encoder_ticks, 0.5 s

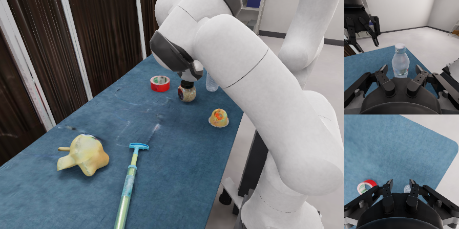R joints -17 0 -14 -134 0 134 -7, 434 -511 196, -1 0 -100, -93 -36 1, 50. L joints 1 50 -58 -108 -39 151 66, 356 -367 174, -40 -77 -50, -89 46 0, 85. Camera 118 671 662, 31 -73 -61, -92 -39 0
1858,2052,1887,529,2048,3569,1972,50,2054,2621,1388,820,1608,3770,2796,85

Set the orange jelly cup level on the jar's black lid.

1858,2052,1887,529,2048,3569,1972,50,2042,2248,1454,635,1852,3594,2656,85
